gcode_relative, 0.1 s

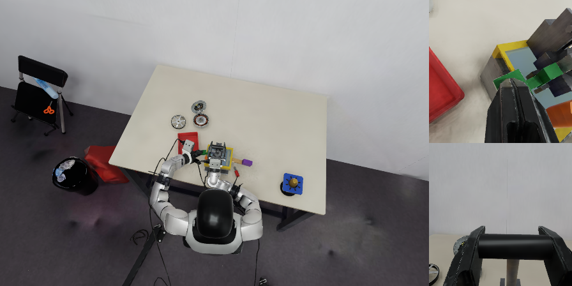R 373 7 233, 90 -6 43, -6 -100 0, 52. L 389 90 110, 62 -64 -45, -52 -77 37, 0. Camera -149 8 1193, 48 1 -88, 6 -100 2

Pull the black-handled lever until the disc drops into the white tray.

T1 G91 G1 X6.7 Y-1.5 Z1.6 A0.2 B2.6 C-0.1 S11.9
T2 G91 G1 X0.0 Y0.0 Z0.0 A0.0 B0.0 C0.0 S0.4
